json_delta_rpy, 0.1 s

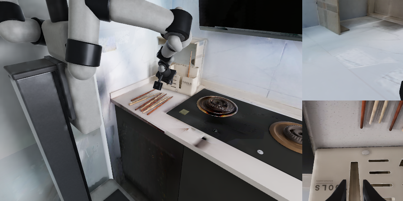R 498 -59 129, 55 7 -83, -13 99 0, 15. L 401 156 502, 79 2 -61, -61 1 -79, 89. Camera -265 -654 557, 62 61 -49, 70 -72 -1

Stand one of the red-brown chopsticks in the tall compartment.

{"right": {"position": {"x": -2.4, "y": 3.9, "z": -13.2}, "rotation": {"roll": -0.7, "pitch": 5.7, "yaw": -0.1}, "grip": 0.17}}
